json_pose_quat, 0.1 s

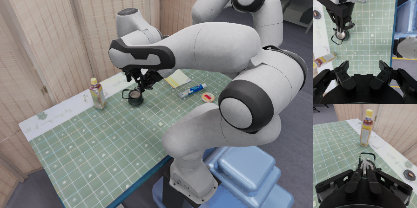R 474 125 137, 48 55 -68, 81 -57 11, 7. L 336 250 312, 3 -2 -100, -100 0 -3, 85. Camera -243 631 929, 52 -45 -73, -66 -75 0
{"right": {"position": [0.474, 0.125, 0.137], "rotation": [0.136, -0.805, -0.441, -0.374], "gripper": 0.007}, "left": {"position": [0.336, 0.250, 0.312], "rotation": [0.003, -0.706, 0.708, -0.017], "gripper": 0.085}}

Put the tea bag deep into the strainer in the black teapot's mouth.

{"right": {"position": [0.494, 0.141, 0.136], "rotation": [0.168, -0.788, -0.432, -0.405], "gripper": 0.000}}
